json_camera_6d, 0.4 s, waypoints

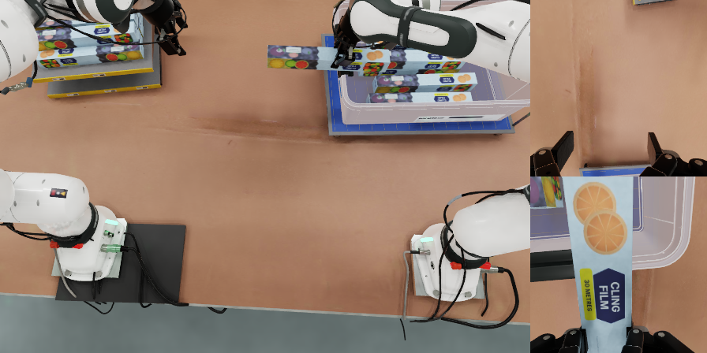R 190 -322 1019, -23 35 91, -2 93 -36, 37. L -216 -361 990, 27 24 93, 1 -97 25, 80. Camera 1142, 0 -33 -94
{"right": {"position": [0.190, -0.322, 1.019], "rotation": [0.973, 0.103, 0.208, -0.022, 0.933, -0.360], "gripper": 0.037}, "left": {"position": [-0.216, -0.361, 0.990], "rotation": [-0.962, 0.059, 0.265, 0.010, -0.968, 0.251], "gripper": 0.080}}

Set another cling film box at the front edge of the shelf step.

{"right": {"position": [0.074, -0.326, 1.020], "rotation": [0.966, 0.114, 0.233, -0.032, 0.944, -0.330], "gripper": 0.000}, "left": {"position": [-0.107, -0.353, 0.976], "rotation": [-0.967, 0.054, 0.251, 0.030, -0.946, 0.323], "gripper": 0.080}}
